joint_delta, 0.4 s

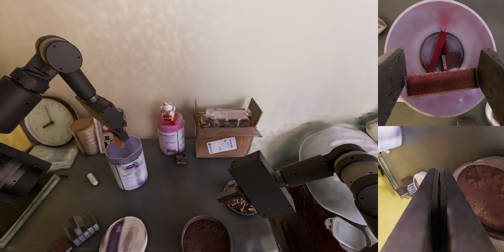R joints 143 -80 52 111 66 -90 -79, 421 -99 149, 14 73 -67, -40 -58 -71, 0. L joints -7 88 -40 -52 -66 108 -4, 609 243 231, 23 -19 -95, -64 -76 0, 49. Torso joints 171. Base. Camera 145 0 583, 83 0 -56, 0 -100 0

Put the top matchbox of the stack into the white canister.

L553556563624519449563493 B500500501
